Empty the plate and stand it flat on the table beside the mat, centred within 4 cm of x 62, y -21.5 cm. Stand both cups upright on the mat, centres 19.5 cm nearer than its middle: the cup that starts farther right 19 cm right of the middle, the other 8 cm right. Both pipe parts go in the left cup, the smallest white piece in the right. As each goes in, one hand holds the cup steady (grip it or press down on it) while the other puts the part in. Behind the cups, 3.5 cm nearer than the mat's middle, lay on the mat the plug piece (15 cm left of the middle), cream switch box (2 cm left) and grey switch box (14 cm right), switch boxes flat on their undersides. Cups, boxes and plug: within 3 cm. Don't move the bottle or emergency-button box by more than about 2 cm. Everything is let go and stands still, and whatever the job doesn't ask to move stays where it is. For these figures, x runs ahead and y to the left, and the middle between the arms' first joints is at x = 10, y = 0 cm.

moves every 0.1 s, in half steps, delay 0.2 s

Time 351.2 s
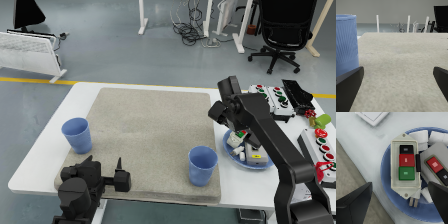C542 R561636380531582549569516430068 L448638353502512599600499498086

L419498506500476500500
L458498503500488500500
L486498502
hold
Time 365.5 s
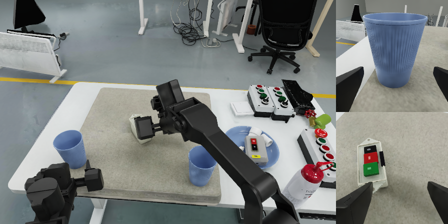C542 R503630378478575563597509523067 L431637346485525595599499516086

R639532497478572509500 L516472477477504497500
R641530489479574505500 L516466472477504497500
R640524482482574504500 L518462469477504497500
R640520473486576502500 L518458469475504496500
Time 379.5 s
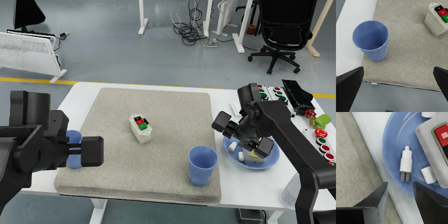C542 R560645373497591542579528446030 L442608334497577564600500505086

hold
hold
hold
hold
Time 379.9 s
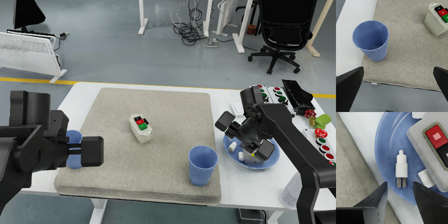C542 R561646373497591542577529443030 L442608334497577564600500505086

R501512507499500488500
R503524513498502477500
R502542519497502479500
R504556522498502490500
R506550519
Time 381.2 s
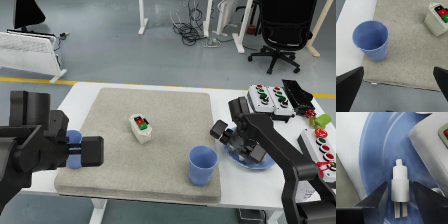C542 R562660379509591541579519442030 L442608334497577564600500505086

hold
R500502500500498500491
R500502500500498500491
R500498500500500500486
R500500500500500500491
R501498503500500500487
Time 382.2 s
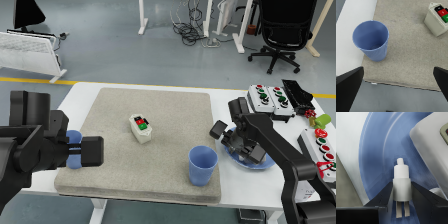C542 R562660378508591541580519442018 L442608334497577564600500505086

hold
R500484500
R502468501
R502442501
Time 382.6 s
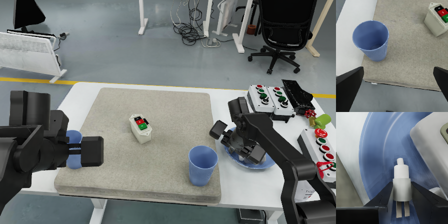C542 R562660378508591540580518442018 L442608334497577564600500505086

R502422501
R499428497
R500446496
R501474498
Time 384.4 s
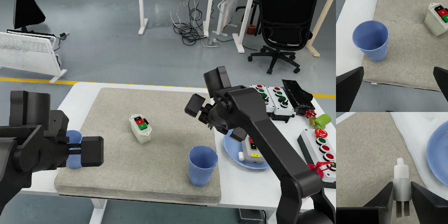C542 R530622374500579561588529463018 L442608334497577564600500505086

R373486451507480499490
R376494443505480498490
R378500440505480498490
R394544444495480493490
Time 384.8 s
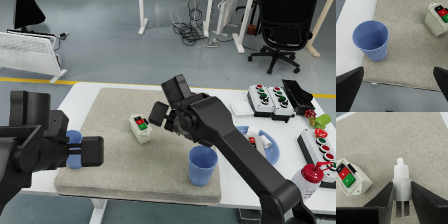C542 R504620364491576564593529478018 L442608334497577564600500505086

R408576446486484488490
R438598468485490486490
R455602484488492487490
R478580504494496495490
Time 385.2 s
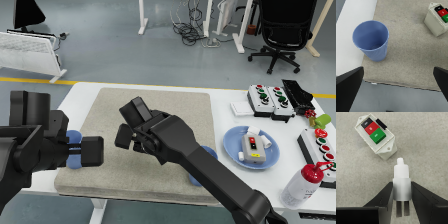C542 R485633353489581558597521488018 L442608334497577564600500505086

R491560518
R498534517
R500520509
R501508503
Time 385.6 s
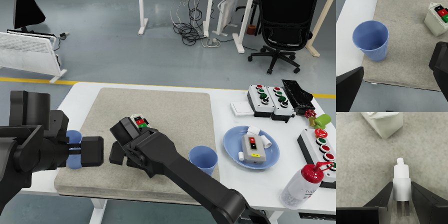C542 R483646356491582556597519488018 L442608334497577564600500505086

hold
hold
hold
hold
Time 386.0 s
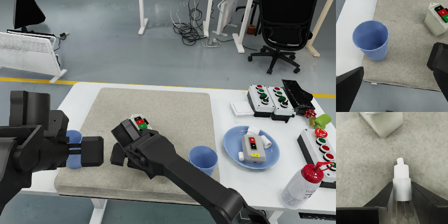C542 R482647356491583556598519489018 L442608334497577564600500505086

hold
hold
hold
hold
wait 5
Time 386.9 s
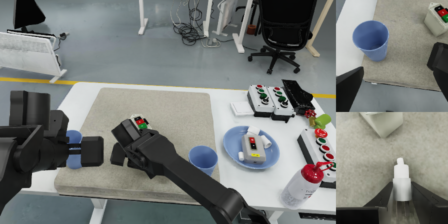C542 R482647356490583556598519489018 L442608334497577564600500505086

R500500500500500500540 L500500500498500499491
R498500499500500500540 L500500500500500500491
R500500500500500500533 L500498500500500500482
R499498502502500501512 L500500500500500500482
L500498500501500498482
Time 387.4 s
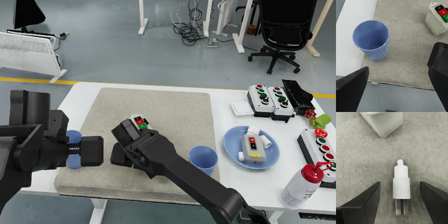C542 R482647356490582556598519489061 L442609334497577564600500505069

L500500500500500500486
L500500500500500500482
hold
L500500500500500500506
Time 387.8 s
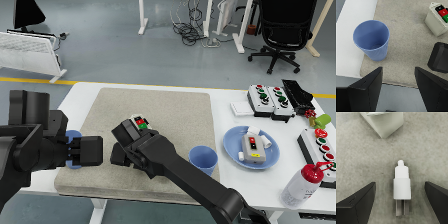C542 R482647356490582556597520489060 L442609334497577564600499505029

hold
hold
hold
hold
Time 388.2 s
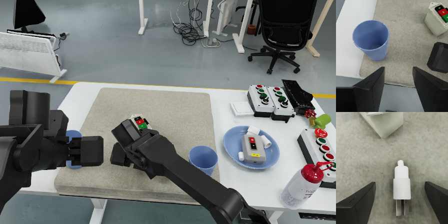C542 R482647356490582556597519489060 L442609334497577564600499505034

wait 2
R501476489
R505452482
R522418475
R539400473
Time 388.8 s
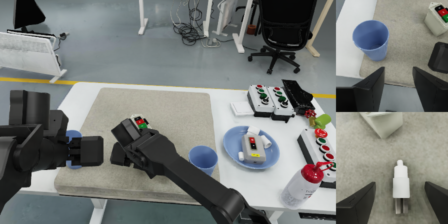C542 R483643354490582556598519489060 L442609334497577564600499505034

R572400483501500498500
R597408495503502499500
R617434513502502496500 L520512517495502497500
R627458524501502494500 L541526534488506496500
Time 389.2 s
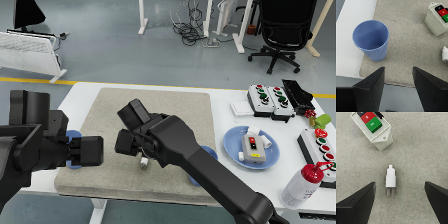C542 R495623351491582557598519489060 L442609334497577564600499505034

R631488533499500493500 L569542549484510496500
R630508540497500492500 L586552555481512497500
R632518536497500492500 L598558550479512498500
R634518528499502493500 L597560543479510501500
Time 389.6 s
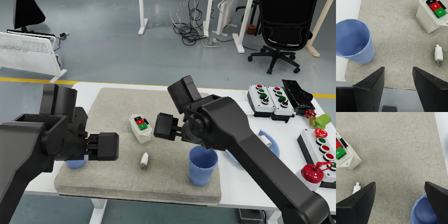C542 R521618358495582557598515487060 L455616342503583555600498498034

R637518518499502493500 L601562531480510503500
R635520513499500493500 L604564526482510504500
R630538513501500494500 L584552516487508503500
R626550517501500494500 L565542509489506503500
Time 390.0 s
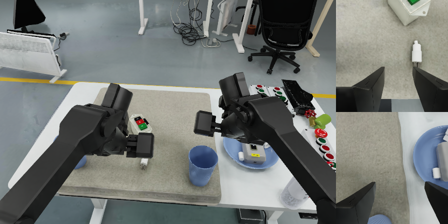C542 R549622363499583556599510486060 L475629349505590542600499491034

R613574522501500494500 L532522503
R601586527503500495500 L511506501
R572584521
R552568517502500496500
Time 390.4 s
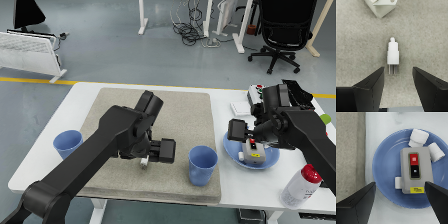C542 R572636367502582557599507486060 L483635350504592538599500489034

R523536507
R505512503
hold
hold
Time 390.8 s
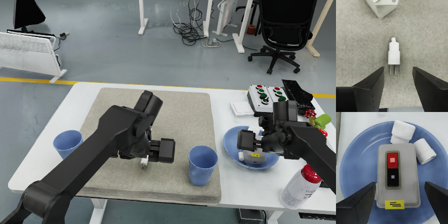C542 R579645369503582558599505486060 L483635350504592538599500489034

hold
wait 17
R501512507498500499526 L499514506
R501528516499500497526 L498530513
R501544525498498495513 L498548517500498500500
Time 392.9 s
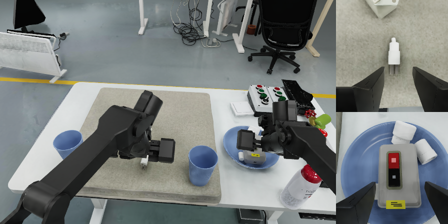C542 R579645369503582558599506486072 L483635350504592538599500489034

R501552530498498495500 L497558519
R501546525 L498552517
R499536520499498497500 L498544513
R500524513 L500528509
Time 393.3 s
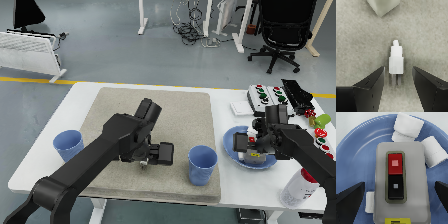C542 R579654374505582557599503487086 L482645354504592538600500490034

R501518507 L500520504
R503508504 L499510502
R499502502 L500504500
hold
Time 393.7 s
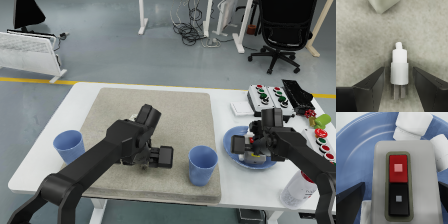C542 R579658376505582557599502488086 L482649355504592539600500490034

hold
hold
R502500501500500500491 L501502498500500500491
R500502500500500500491 L501502498500500500491
R500500500500500500482 L500502500500500500482
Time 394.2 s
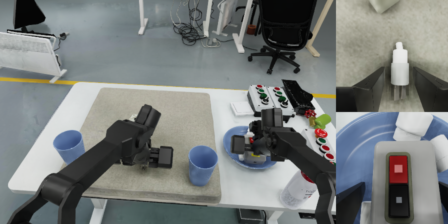C542 R579658376505582557599502488077 L482649355504592538600500490029

R500500500500500500491 L502500501500500500485
R501500498500500500482 L502500501500500500487
R500500500500500500491 L500500500500500500488
R500502500500500500482 L500500500500500500492
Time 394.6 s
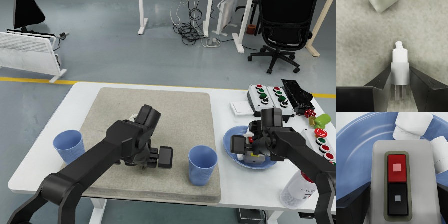C542 R579658376505582557599502488067 L482649355504592538599500490018

R500500500500500500482 L500500500500500500492
R501500498500500500491 L500500500500500500492
R501500498500500500491
R500500500500500500491
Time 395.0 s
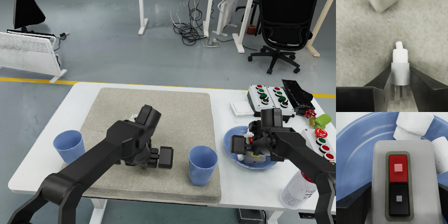C542 R578658376505582557599502488065 L482649355504592538599500490018

hold
L500478500
L500456500
R501486498 L500442500
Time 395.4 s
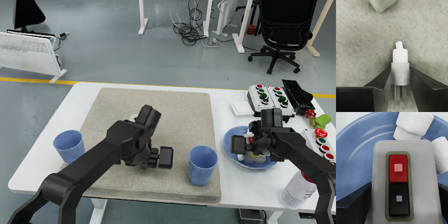C542 R578658376505582557599502488065 L482648355504592538599500490018

R501470498 L499442497
R501442498 L499464497
R500422500 L500488500
R500428500
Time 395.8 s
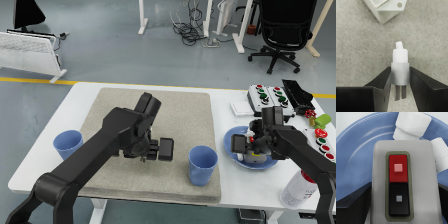C542 R579654376505583556599502488065 L482638354504592538599500490018

R499442497
R499470497
R499488497
hold
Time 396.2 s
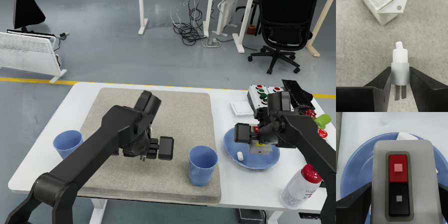C542 R579642375505583556599502488065 L482638355504592538599500490018

hold
hold
hold
hold
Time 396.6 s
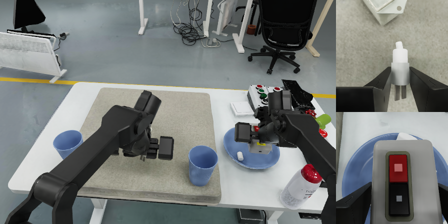C542 R579642375505583556599502488065 L482638355504592538599500490018

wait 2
R471496512500494500490 L478482513500498500490
R443492523503488499490 L455462526501496498490
R406484531503478499490 L423450550503492499490
R388484530503474499490 L406448562503492499490
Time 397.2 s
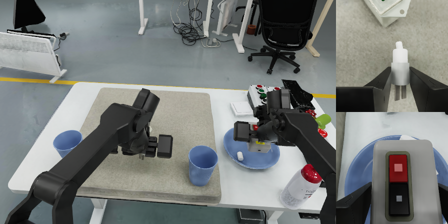C542 R574641377503582557600502492065 L478635357504592539600500492018

R376482527504472500490 L400472577504492500490
R375486521504472500490 L404496586504492500490
R374486514504472500490 L409528590502494501490
R375486508504472500490 L412540590502494501490
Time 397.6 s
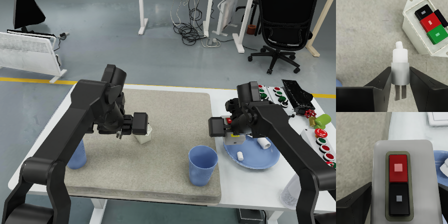C542 R550638383493581559599501511065 L459629373501591541600500498018

R375488499504474500490 L431558573
R373488494504474500490 L451566556500498500490
R401516496501480498490 L478562534496500500490
R429540502499486497490 L493554519
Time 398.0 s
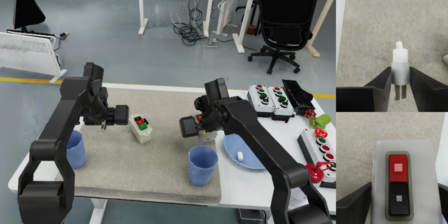C542 R524636383481579559596501529065 L445640387500591541600500501018

R470552507496494498490 L500534509
R490550506 L499522506
R500530504498500499490 L499508502
R500518504
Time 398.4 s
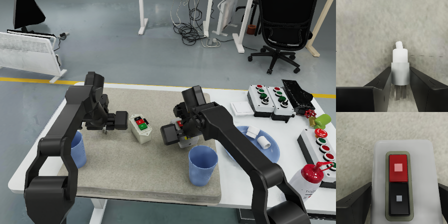C542 R515645383479580556594500535065 L444648390500592539600500500018

R499508502
R502506501
R502506501
R500504500
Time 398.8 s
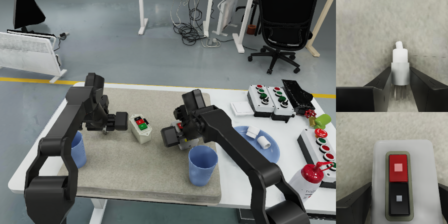C542 R515647384479580556594500535065 L444649390500592539600500500018

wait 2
R500502500498500499521 L502500501498500499540
R500502500498500499521 L500500500498500499540
R500502500500500500515 L500500500500500500540
L500502500499500502539
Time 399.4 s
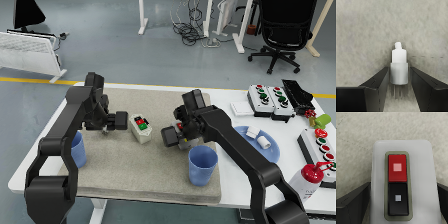C542 R515647384479581555594500535088 L444648390500592539600500500047

L500502500500500500521
L500502500500500500510
hold
hold
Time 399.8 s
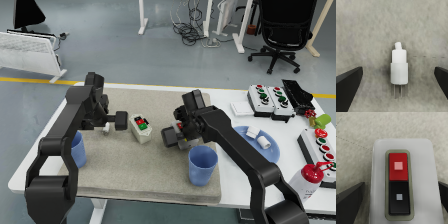C542 R515647384479580556594500535086 L444649390500592539600500500087

hold
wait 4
R500472496 L501476494
R502448492502500501500 L501452489503500499500
R531424489505504503500 L518424482512504499500
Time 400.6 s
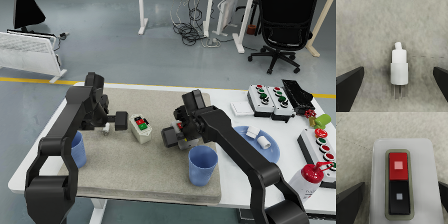C542 R515646384479581555594500535086 L444648390500592539600500500085

R558418487504508505500 L535412475516506499500
R599464486493514501500 L573430472522514500500
R624506485480518499500 L600450472530522499500
R633540478470520498500 L609470463533526497500
